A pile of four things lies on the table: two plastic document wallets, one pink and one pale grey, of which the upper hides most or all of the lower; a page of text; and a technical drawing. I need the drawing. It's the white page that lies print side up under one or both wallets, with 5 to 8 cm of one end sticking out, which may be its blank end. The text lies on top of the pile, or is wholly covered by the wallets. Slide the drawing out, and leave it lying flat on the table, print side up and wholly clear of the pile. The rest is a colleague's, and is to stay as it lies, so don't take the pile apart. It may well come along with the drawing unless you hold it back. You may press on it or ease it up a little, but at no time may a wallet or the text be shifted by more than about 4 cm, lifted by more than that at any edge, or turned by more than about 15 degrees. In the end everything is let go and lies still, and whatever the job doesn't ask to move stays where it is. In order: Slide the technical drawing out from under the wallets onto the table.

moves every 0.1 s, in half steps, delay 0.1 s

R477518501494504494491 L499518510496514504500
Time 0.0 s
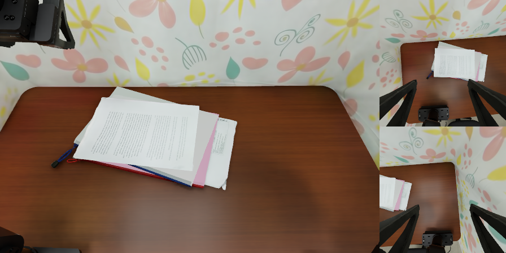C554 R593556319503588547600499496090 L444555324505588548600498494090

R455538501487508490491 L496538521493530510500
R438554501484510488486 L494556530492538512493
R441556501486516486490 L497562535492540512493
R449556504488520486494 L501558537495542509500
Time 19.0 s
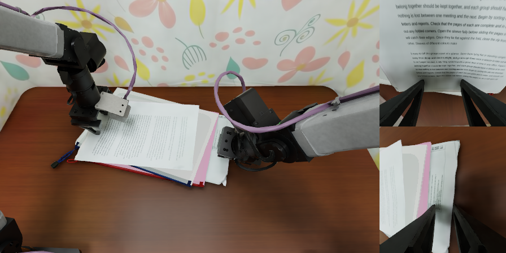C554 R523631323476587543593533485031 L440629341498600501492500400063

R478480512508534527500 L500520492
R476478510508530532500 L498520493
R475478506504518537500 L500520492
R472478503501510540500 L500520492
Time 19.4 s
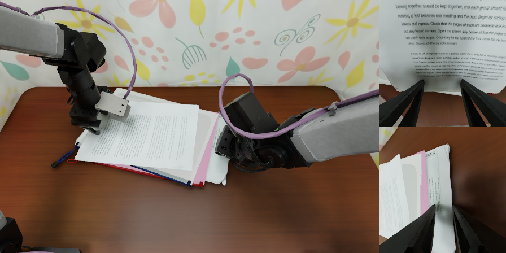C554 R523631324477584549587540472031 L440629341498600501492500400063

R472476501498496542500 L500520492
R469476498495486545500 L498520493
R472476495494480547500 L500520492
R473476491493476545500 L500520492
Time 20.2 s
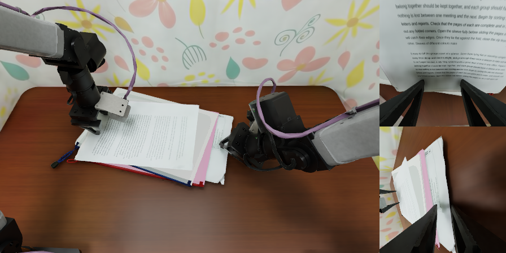C554 R523630323447575539571564472023 L440629341498600501492500400063

R488488480491460533495 L500520492
R491488480488458530500 L500520492
R495490482488460524500 L500520492
R497492483489464520500 L500520492
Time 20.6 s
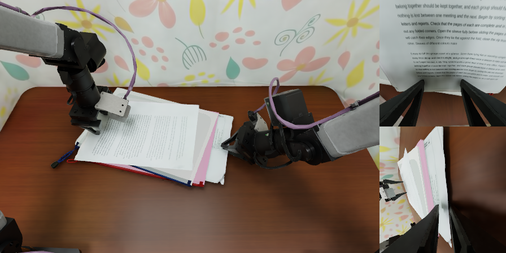C554 R523630323432568526565573478018 L440629341498600501492500400063

R500492489493472513500 L500520492
R501492496495480509500 L500520492
R503492500496486504500 L500520492
R504492498499490501500 L500520492
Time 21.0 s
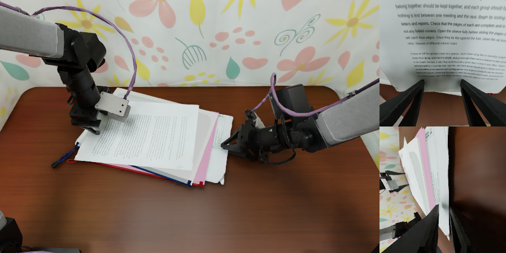C554 R523630322425565516562576482018 L440629341498600501492500400063

R506492500 L500520492
R506492500 L500520492
R506492500 L500520492
R506492500 L500520492
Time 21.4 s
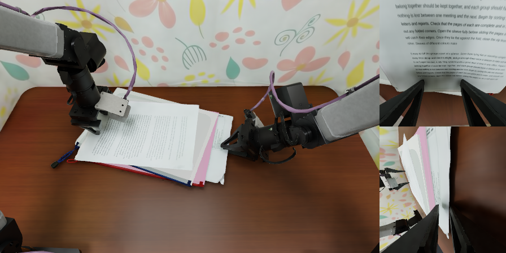C554 R523630322425564514563576484018 L440629341498600501492500400063

R506492500 L500520492
R504492498 L500520492
R503492500 L500520492
R503492500 L500520492
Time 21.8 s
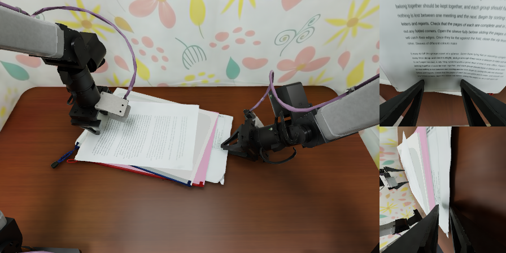C554 R523630322425565513563576484018 L440629341498600501492500400063

R501494501 L500520492
R502494504 L500520492
R502494507 L500520492
R500494508 L500520492
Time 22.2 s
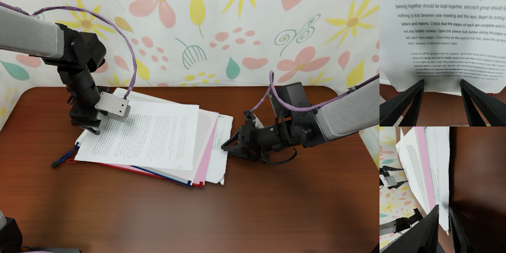C554 R523630321425565511563576483018 L440629341498600501492500400063

R500494508 L500520492
R500494508 L500520492
R500494508 L500520492
R499496507 L500520492
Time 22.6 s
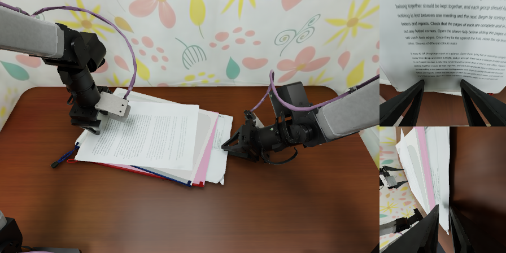C554 R523630321425565512563576483018 L440629341498600501492500400063

R499496507 L500520492
R500496506 L500520492
R500496506503502503493 L500520492
R497496506503500503493 L500520492
R496496504501500501490 L500520492
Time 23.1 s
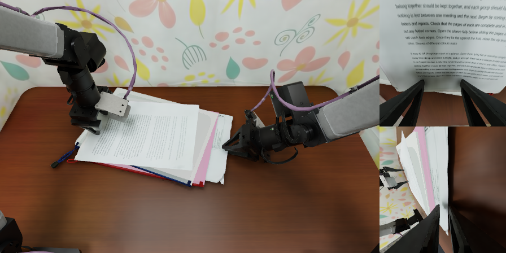C554 R524630321425565513563576483012 L440629341498600501492500400063

R496494504501500501492 L500520492
R496494504503500503494 L500520492
R496494504501500501495 L500520492
R494496503 L500520492
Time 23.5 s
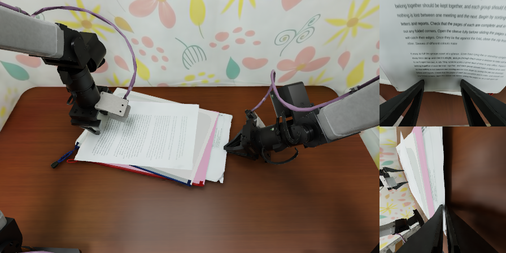C554 R524630322425565514563576484004 L440629341498600501492500400063

R496496502 L500520492
R493490504502498507514 L500520492
R487484505505496513496 L500520492
R492486500503496514495 L500520492
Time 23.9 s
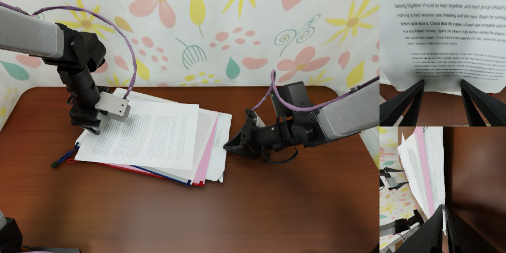C554 R523629322425564514562577485005 L440629341498600501492500400063

R497494492499496513495 L500520492
R503500486496496510500 L500520492
R504502484495496509500 L500520492
R503504486494496506500 L500522492
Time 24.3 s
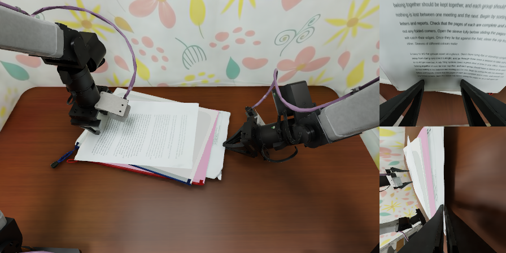C554 R523628323422561515559579486003 L439629341498600501492500400063

R501506484496496504498 L500520492
R501506484496496504498 L500522492
R501506484496496504498 L500522492
R501506484496496504498 L500522492
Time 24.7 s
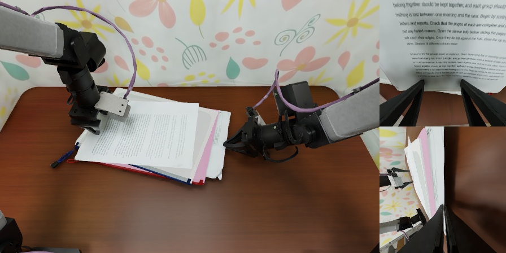C554 R523628323422560515559580486002 L439629341498600501492500400063

R500506486494496503498 L500522492
R498506487496496502498 L500522492
R497506489 L500522492
R497506489 L500522492
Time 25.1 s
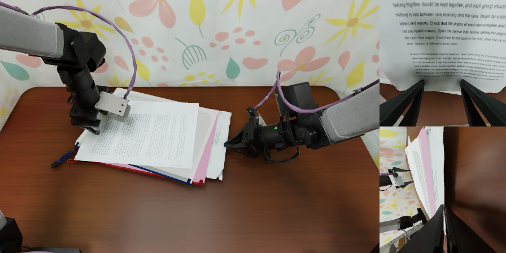C554 R524628323421560515558580486002 L439629341498600501492500400063

R498506490 L500522492
R500506492 L500522492
R501506493 L500522492
R503506494 L500522492
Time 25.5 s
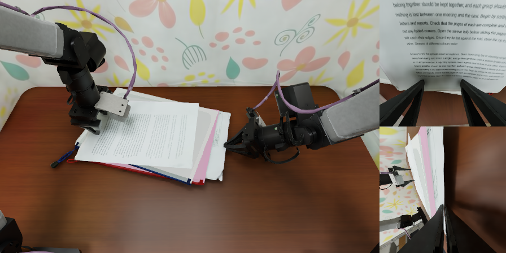C554 R523628322420559514557581486002 L439629341498600501492501400063

R501506496 L500522492
R503506497 L500522492
R501504499 L500522492
R503504500 L500522492
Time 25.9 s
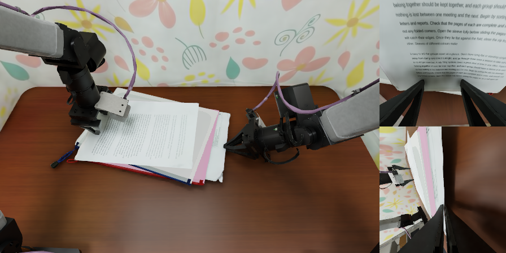C554 R523628321420559513557581486002 L439629341498600501492500400063

R503504500 L500522492
R503504500 L500522492
R503504500 L500522492
R503504500 L500522492
R503504500 L500522492
R503504500 L500520492
R503504500 L500522492
L500522492
R499502501 L500520492
R494498503 L500522492
R492498506500502500498 L500522492
R489498509 L500522492
R488498510500504500514 L500522492
R483498512501504499506 L500520492
R481496515504502498509 L500520492
R479492519506502500500 L500520492
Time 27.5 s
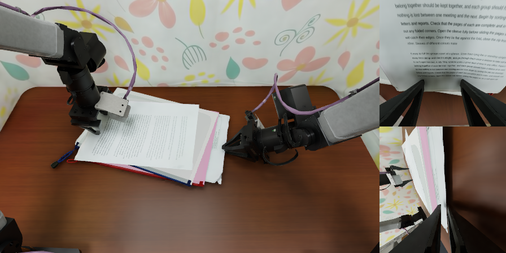C554 R522629320421560512558580483009 L440629341498600501492500400063

R476488522507502501514 L500520492
R477488527510502501511 L500520492
R474488527510502501516 L500520492
R474488530511504503511 L500520492
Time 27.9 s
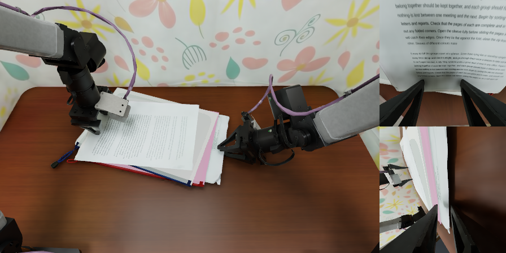C554 R520629320420560510558580482027 L440629341498600501492500400063

R479488530511504500506 L500520492
R481492526508504500509 L500520492
R478490526511502500508 L500520492
R478492526511502500505 L500520492
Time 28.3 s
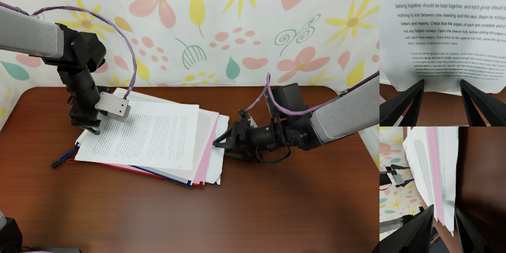C554 R518628321419558511556581483041 L440629341498600501492500400063

R481498520508502497500 L500520492
R481500520508502497500 L500520492
R485500519508502497500 L500520492
R486500517508502497500 L500520492
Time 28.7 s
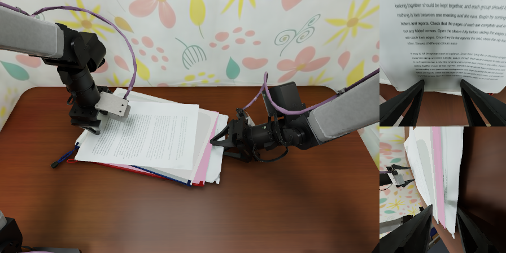C554 R517628322420558511557581484041 L440629341498600501492500400063

R488500516507502498500 L500520492
R489500517507502498500 L500520492
R489500517507502498500 L500520492
R490500516507502498500 L500520492
R495500511506504497500 L500520492
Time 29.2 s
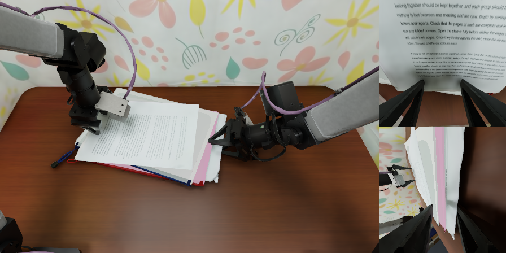C554 R515628323420558512557581486041 L440629341498600501492500400063

R499500507 L500520492
R500500506 L500520492
R502500504 L500520492
R503500503 L500520492
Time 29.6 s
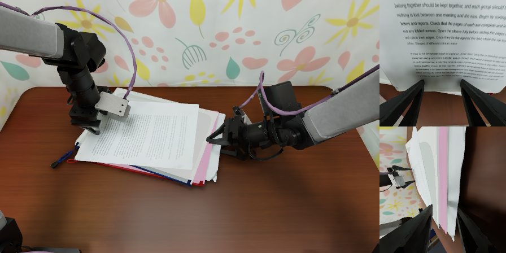C554 R515628323420559513557581486041 L439629341498600501492501400063

R503500503 L500520492
L500520492
L500520492
L500520492
L500520492
L500520492
L500520492
R501492501502500504500 L500520492
R500484503503498506500 L500520492
R503482503503498508494 L500520492
R503480503503498511494 L500520492
R504478501505496513489 L500520492
R504476498505496515489 L500520492
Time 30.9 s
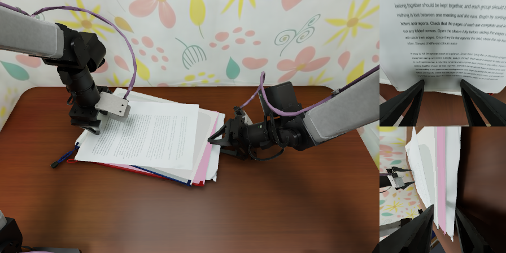C554 R516628324421559515557581485033 L440629341498600501492501400063

R503476497506494517489 L500520492
R500476497506492517490 L500520492
R498480496505492515489 L500520492
R500482494505492515490 L500520492
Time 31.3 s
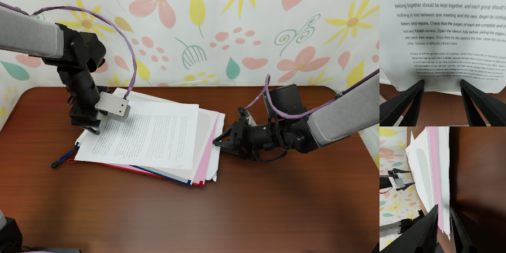C554 R518629324421559516556581484017 L439629341498600501492501400063

R497480494505490515491 L500520492
R494478494505490515493 L500520492
R491476495503490514495 L500520492
R489474495503490514495 L500520492
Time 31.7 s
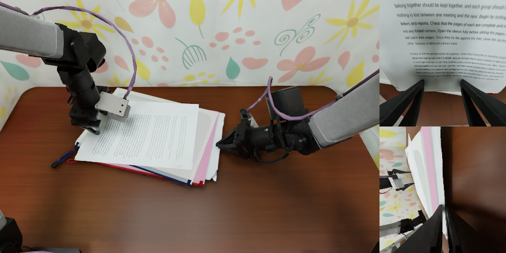C554 R519630324420558517556581485006 L439629341498600501492501400063

R489474495503490514495 L500520492
R489476495502492513495 L500520492
R489478495502492513504 L500520492
R489480495502492510500 L500520492
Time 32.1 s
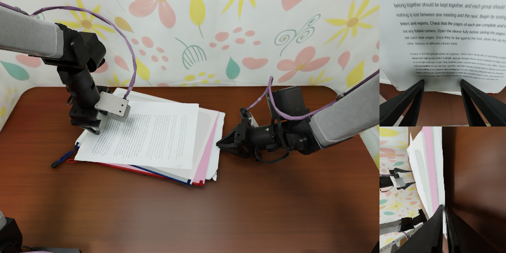C554 R519629324419556516555583486005 L439629341498600501492501400063

R491484495500494508500 L500520492
R493488496500496506500 L500520492
R496490496 L500522492
R497492497 L500522492
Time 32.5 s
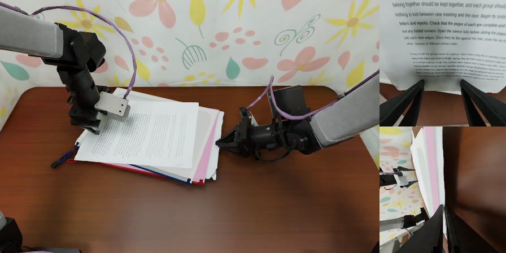C554 R518627324417553515552585488004 L439629341498600501492501400063

R499494499 L500522492
R500496500 L500522492
L500522492
L500522492
L500522492
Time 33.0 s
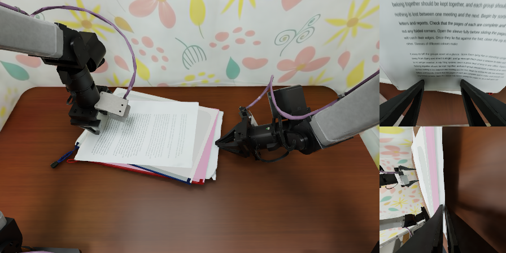C554 R518627323416553515551585488004 L439629341498600501492501400063

L500522492
L500522492
L500522492
L501522493
R507500498500500500500 L500522492
R513498495499498501500 L501522493
R522498491 L501522493
